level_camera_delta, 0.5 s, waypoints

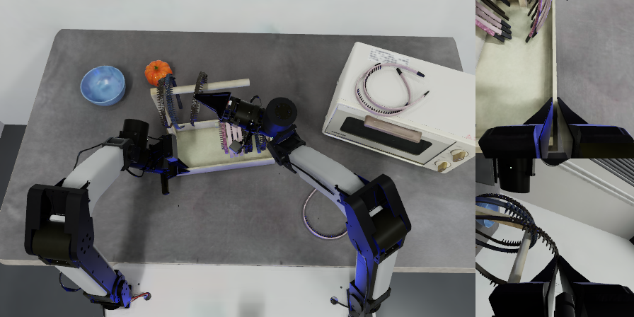R -87 642 406, -94 -15 31, 3 -93 -37, 2. L -153 896 329, 64 77 8, 13 -1 -99, 5. Camera 929, -1 93 38, 100 1 0

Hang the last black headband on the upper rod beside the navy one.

R455547508528472480498 L500500500500500500495
